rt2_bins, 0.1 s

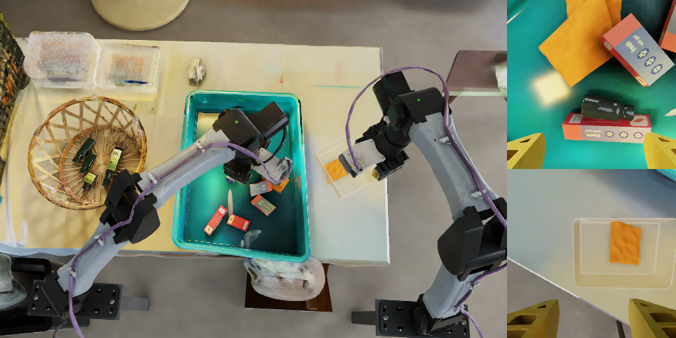R 325 -252 154, -13 18 -97, 85 53 -1, 43. L 340 16 71, 8 -7 -99, -90 43 -10, 62. Camera -7 -13 1116, 30 2 -95, 6 -100 0

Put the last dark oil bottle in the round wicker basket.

0 128 128 128 128 128 128 139 127 128 126 130 129 128 86
